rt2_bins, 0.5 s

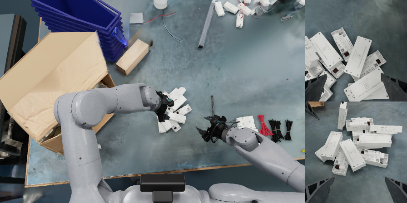R 345 -213 164, 51 52 -68, 72 -70 0, 62. L 408 -52 159, 9 -46 -88, -99 -8 -6, 65. Camera 50 34 1220, 36 -1 -93, 0 -100 1

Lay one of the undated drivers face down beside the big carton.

0 128 128 128 128 128 128 54 133 119 128 145 133 93 50
